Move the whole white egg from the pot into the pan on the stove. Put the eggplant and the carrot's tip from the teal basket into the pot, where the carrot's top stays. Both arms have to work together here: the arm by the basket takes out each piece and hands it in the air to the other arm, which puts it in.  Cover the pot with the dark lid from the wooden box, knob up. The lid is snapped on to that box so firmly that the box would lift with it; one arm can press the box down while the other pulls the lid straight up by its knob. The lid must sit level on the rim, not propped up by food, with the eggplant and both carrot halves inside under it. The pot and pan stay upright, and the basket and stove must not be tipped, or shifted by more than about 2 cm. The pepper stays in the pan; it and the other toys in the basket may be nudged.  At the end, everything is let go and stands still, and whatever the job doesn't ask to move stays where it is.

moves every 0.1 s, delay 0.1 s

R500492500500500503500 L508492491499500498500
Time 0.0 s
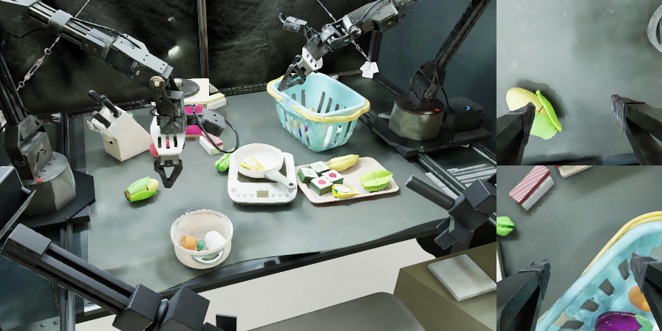C534 R518621523429570510526513596060 L456637444497600506519507402059

R501483500500500505500 L516483481499500496500
R505475500501499505500 L527473471498501494500
R509472500501498504500 L532468464498502493500
R512478500501497500500 L526474473498501494500
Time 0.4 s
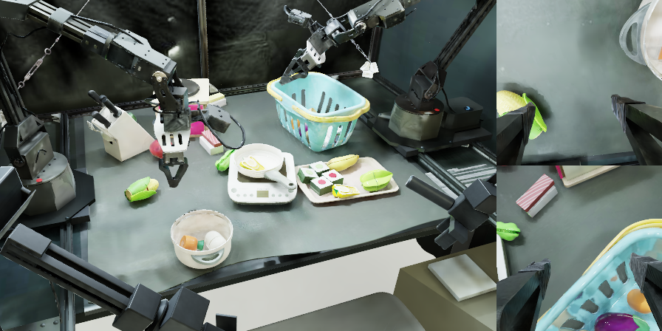C534 R519615524426566510524513596060 L461633438500600505520505402059

R513486501500497496500 L517483483499501496500
R514490502499498494500 L512487490499501496500
R514491504499498493500 L511488491499501497500
R513491504500499493500 L510489491499501497500
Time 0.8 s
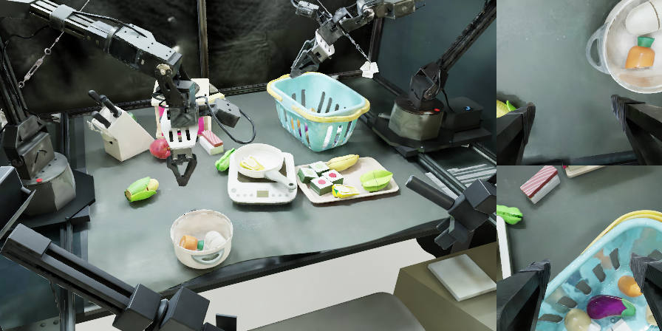C534 R525611523429570507519510598060 L466628432504600504520503402059

R512491503500498493500 L510489491499500497500
R513491502500498493500 L510489491499501496500
R513491504500498493500 L510489491499501497500
R513491504500498493500 L511489491499501497500
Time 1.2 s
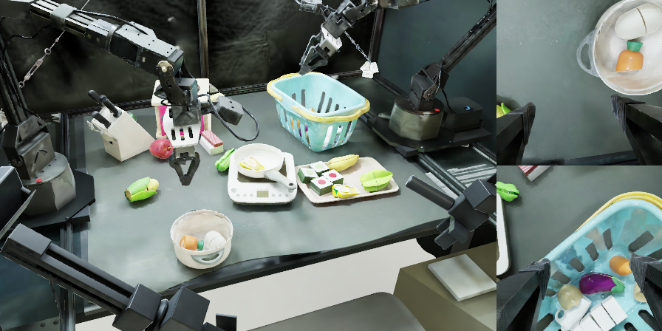C534 R531610524435576505516507599060 L468626430505600503520502402059

R512491504501498493500 L510489491500501497500
R513491503501498494500 L510488491499501497500
R512492503500497494500 L509489491499501497500
R511492503500498494500 L509489492499501497500
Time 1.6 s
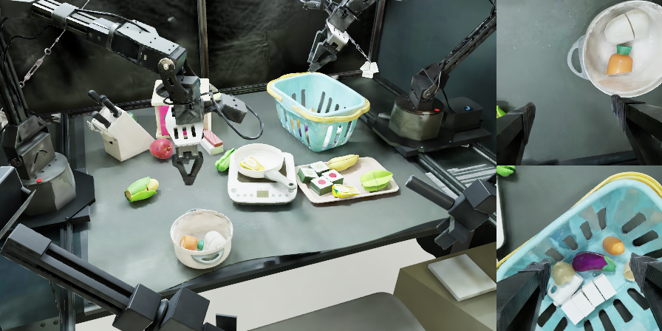C534 R536608524442582504512504599060 L470624428506600503520502402059

R510492503500499494500 L509490492500500497500
R509492502500499495500 L508490492500501497500
R508493503501498496500 L508490493500501497500
R506494503500499497500 L507491494499501497500
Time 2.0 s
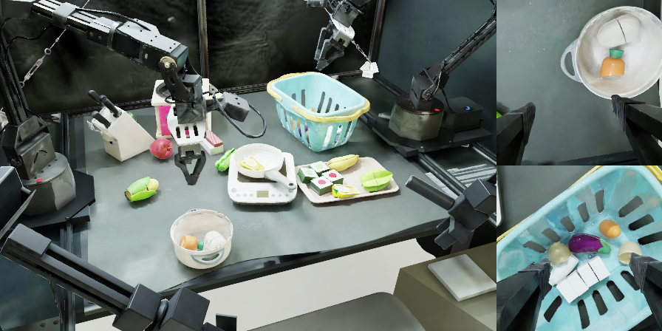C534 R540607524448586502508502600060 L471623426507600503520501402059

R505494503500499497500 L507490495499501497500
R504494503500500497500 L506491494499501497500
R504494502500500497500 L507491494
R504494502500499497500 L507491494
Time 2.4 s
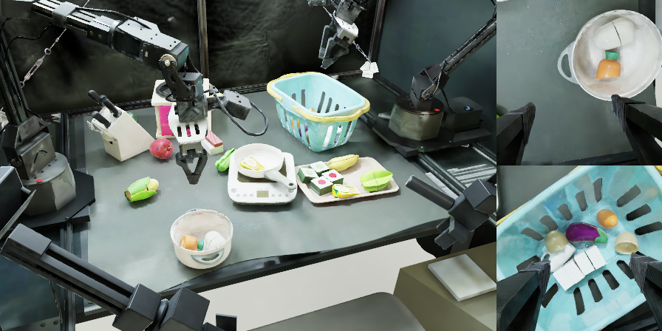C534 R543606525452588502506501600060 L472622425508600502520501402059

R503494502 L506492495
R503495502500500498500 L506492496
R502495502 L506492495
R502494502501500498500 L505492494
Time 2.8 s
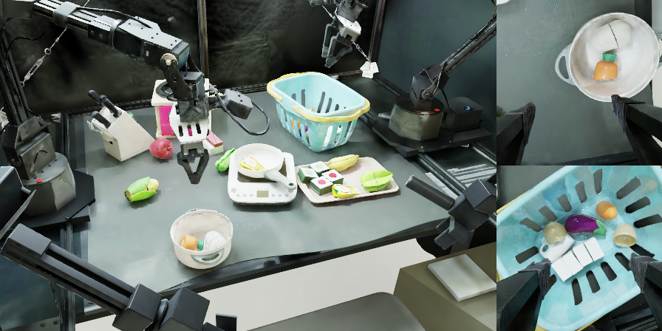C534 R545605525455589501505501600060 L473621424508600502520500402059

R502495503 L506491494499501497500
R502496502500499498500 L506492495499501497500
R502495502 L506492495
R502495503500500498500 L507491495500501497500
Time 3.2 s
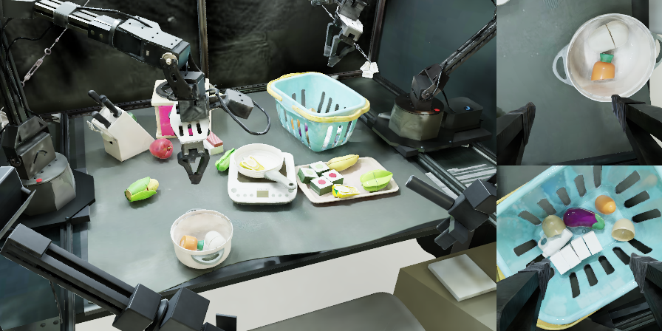C534 R547605525458591501503500600060 L473621424509600502520500402059

R502495502 L506491495
R502495502500500498500 L506491495
R502495502 L506492495
R500496502 L505493496
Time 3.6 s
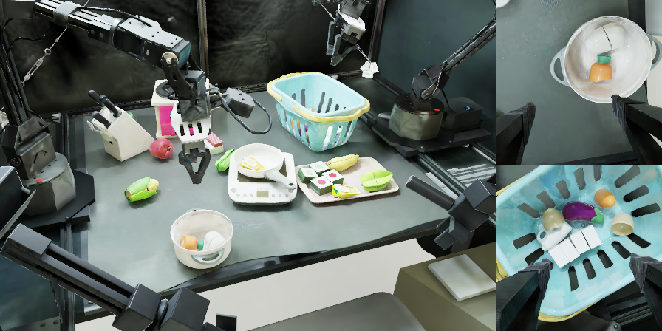C534 R548604525460592501502500600060 L474620423509600502520500402059

R499497502 L504493497
R498497502 L504493497
R498497502 L504493497
R498497502 L504493498
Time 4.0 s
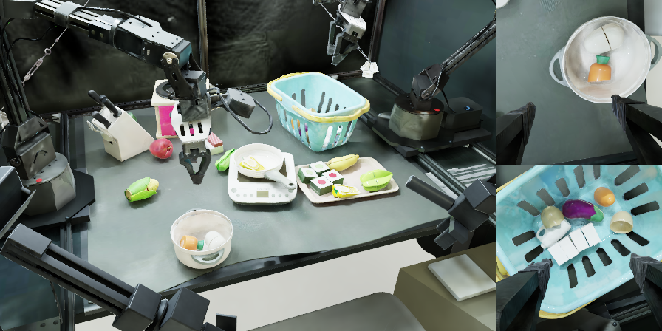C534 R549604525460592501501499600060 L474620423510600502520500402059

R498497501 L503494498
R498498501 L502496498
L501497500
L501498500
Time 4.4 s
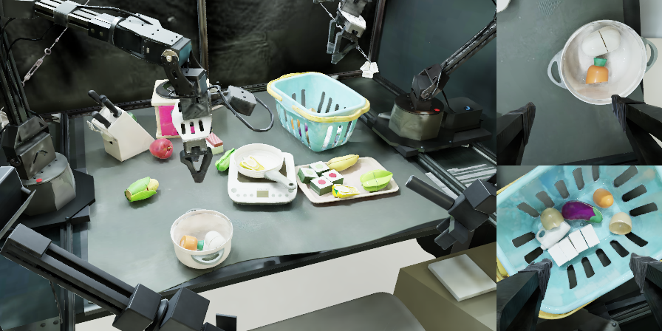C534 R549603526460591501502499600060 L475619422511599502519500402059

hold
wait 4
R499505500501495499500 L501502498500504499500
R497512499500490498500 L501506496501508498500
R496516499500488499500 L501510496502510498500
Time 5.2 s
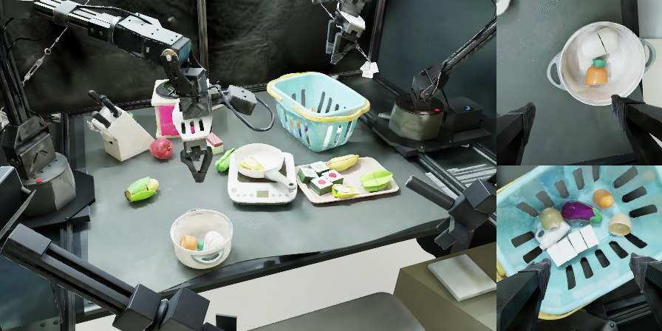C534 R548603526460592500498499600060 L476619422512599502517500401059

R498514500500493499500 L498511498502508500500
R499516499500492498500 L497512498502508500500
R498517498500489498500 L497515498503509501500
R499521498499488497500 L497516497503511500500
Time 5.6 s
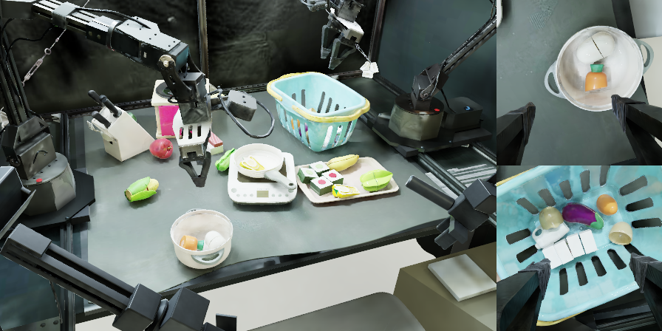C534 R546608526461592496484497599060 L477621420516599502505501400059

R499517498499491498500 L496516498503509501500
R499517498499491498495 L496517498503509501495
R499518497500488498495 L497518498504510501495
R499520498500488498500 L497519497504511501500
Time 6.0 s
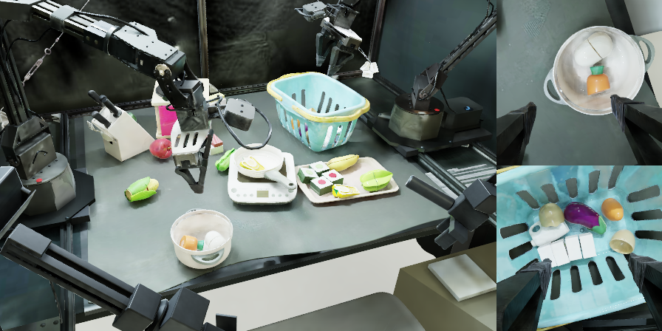C534 R545612526463593492472497596057 L477623419519598502495503400057

R499517498499490498500 L496518498503509502500
R499517498499491499500 L496518497503509502500
R499517498499489499500 L496519498503510501500
R499519498499488498500 L496521497504511501500
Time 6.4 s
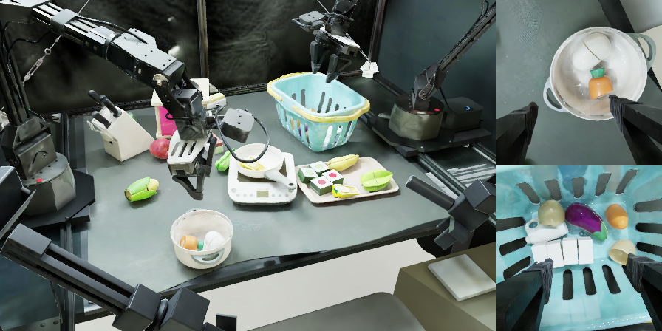C534 R543618526466593487457497590056 L478626417521598503482507402055

R500517497499491498500 L496519498503509501500
R500517497499491498495 L496518498503509502495
R500517497499489498495 L496519499504510502495
R499519498499488498500 L496520497504511501500
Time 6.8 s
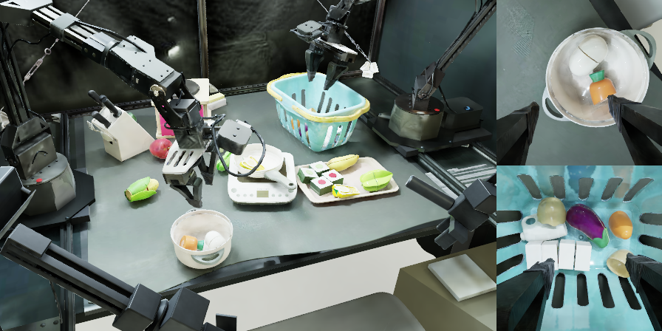C534 R542623526469594483446498584053 L478629416523597503472509404052

R500516497499491499500 L496519498504509501500
R501516497499491498500 L495518498503509501500
R500516497499489498500 L496519498503510502500
R500518497499488498500 L496521498504511501500
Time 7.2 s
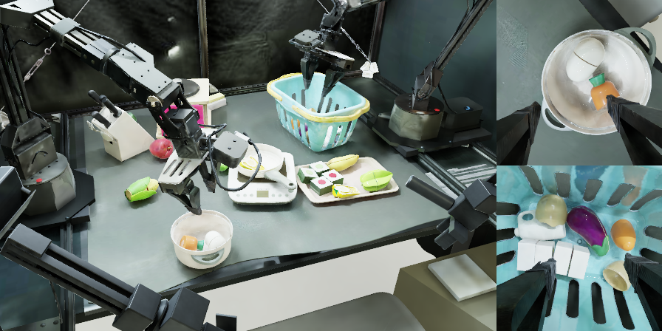C534 R541628525473594480435498576051 L478632415525597503461513409051

R500514497500490499500 L495519499504509502500
R500514498500491499500 L495519498503510502495
R499514497500489499500 L495519498503510501495
R499515497499489499500 L495519498503510501500
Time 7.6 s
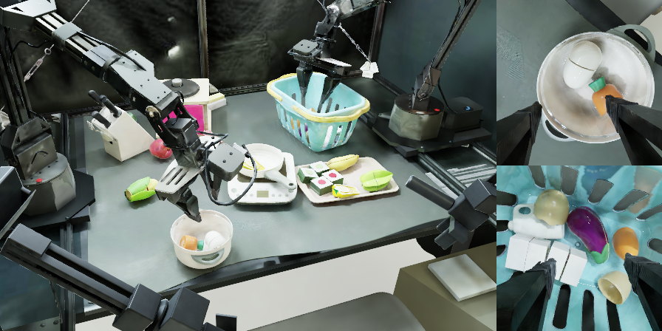C534 R540633525478595477425499567051 L479636414527596503451516415048

R499513497499490499500 L495518498504509501500
R498511497499491499494 L495518499504508502500
R498509498500492500494 L495517500503507502500
R498508498500492500500 L495516500503507502500
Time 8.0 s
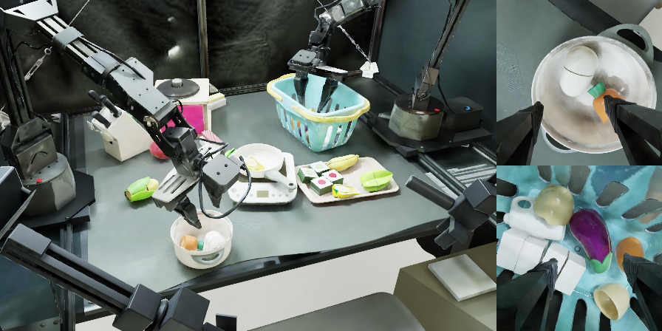C534 R539639525483595474417501556047 L479639412529596502442520421047

R498506498500493500500 L494515500503507501500
R499506497499493500500 L494515500502506502500
R499505496499494500500 L494514500502506502500
R499503497500495500500 L494514501502504502500
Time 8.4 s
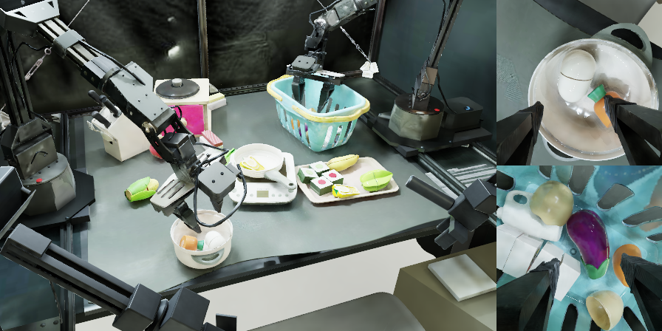C534 R538642525486595473413501548046 L480641411531595501436522426047

R499503497500495501500 L494514501502503502500
R500503497500495501500 L493514500502504503500
R500502497500495500500 L493513501502504503500
R501503497500496500500 L493512501502503502500
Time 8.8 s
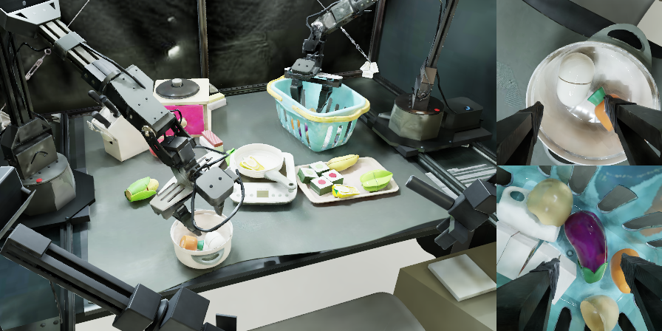C534 R537644526487595473411501545046 L480642411531595501433523429047

R500503497500496500500 L494513501502503502500
R500503496499496500500 L494513501502504502500
R500502496499495500500 L493513501502503502500
R500502496500495500500 L493513501502503503500
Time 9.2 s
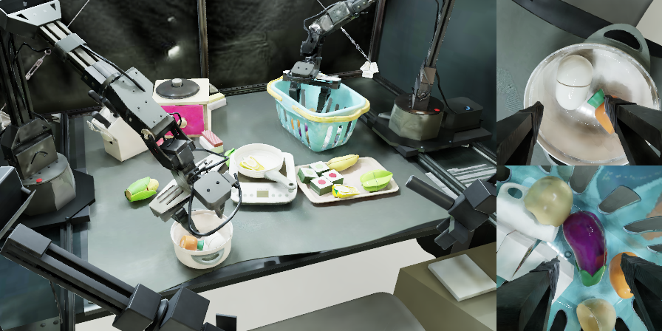C534 R537646526490595472409502540046 L480643410532595501431524432047

R500502496500495500500 L494513501502504502500
R500502496500495500500 L494513501502504502500
R501502496500495500500 L494513501502503502500
R500502495500495501500 L493512501502503503500
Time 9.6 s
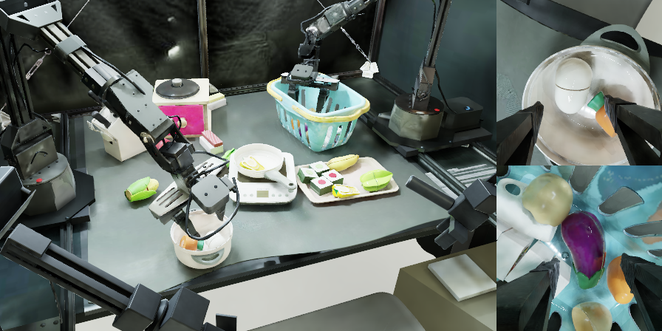C534 R536647526491595472407502537046 L480644410533594501429525435047

R500500496500496501500 L493511502502502503500
R501499495 L493511502501501503500
R501498495 L493510502
R502498495 L493510503
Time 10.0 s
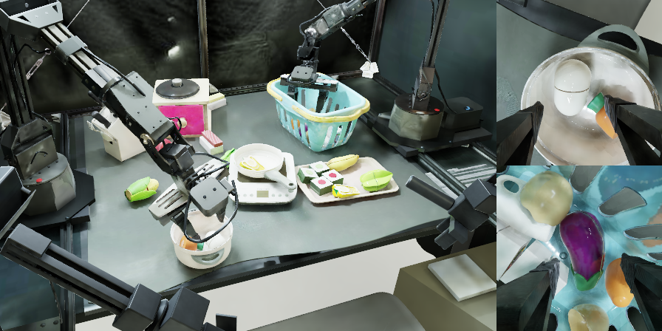C534 R536648526492596472406502535046 L480645410533594501427526436047

R502498495 L495507502
R502498495 L497505501
R502498496 L498503500
R502498497
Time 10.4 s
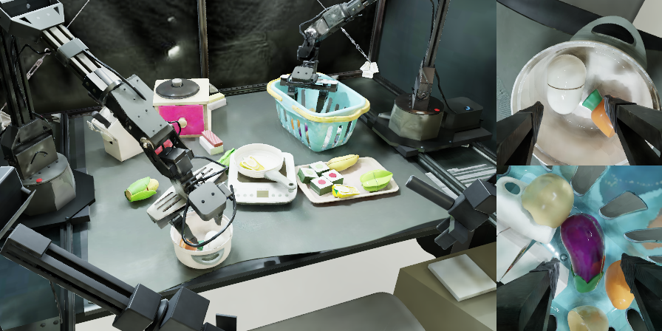C534 R536648525491595472406502534046 L479647410531595501427525437047

R502499498
R502500499
R502500499
hold
